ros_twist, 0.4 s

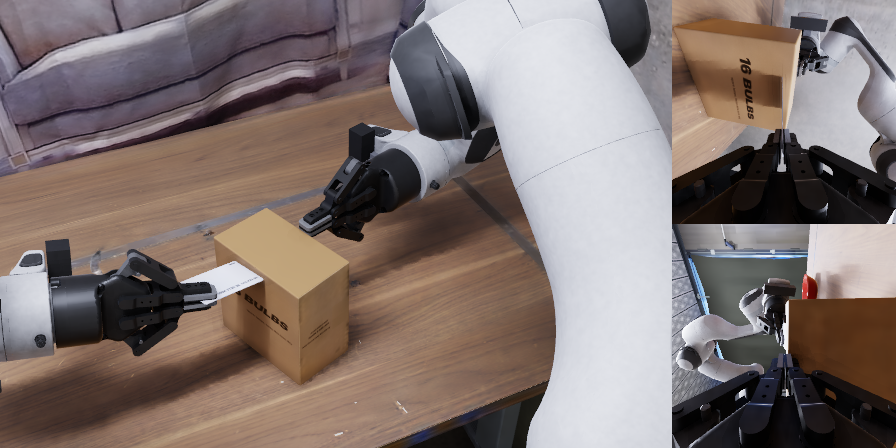R 520 -194 157, -29 96 0, 0 0 -100, 1. L 454 -21 159, -13 -98 -14, 14 -16 98, 3. Camera -221 134 806, 70 -34 -63, -43 -90 0

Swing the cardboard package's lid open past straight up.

right_twist: {linear: {x: -0.003, y: 0.009, z: 0.011}, angular: {x: 0.00, y: 0.00, z: 0.00}}
right_gripper: {position: 0.000}
left_twist: {linear: {x: 0.001, y: -0.001, z: 0.000}, angular: {x: 0.00, y: 0.00, z: 0.00}}
left_gripper: {position: 0.000}
